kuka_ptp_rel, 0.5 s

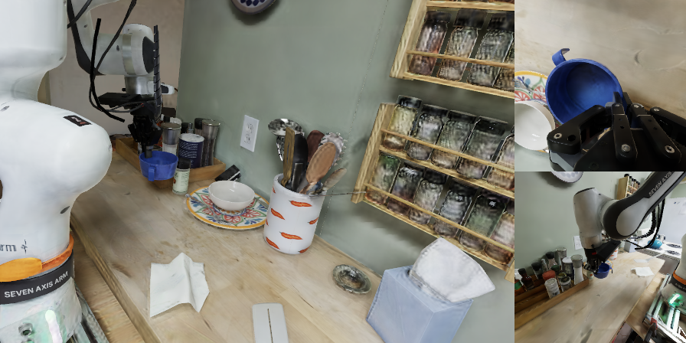R joints 30 2 16 -134 -13 129 43, 355 324 133, 4 -19 -98, -20 96 -19, 7. Camera -84 -513 495, 69 62 -37, 71 -68 17

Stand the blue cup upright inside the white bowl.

PTP_REL {A1 -4.07, A2 -0.21, A3 -4.81, A4 0.26, A5 -0.91, A6 0.74, A7 -7.42}
GRIP(0.0)
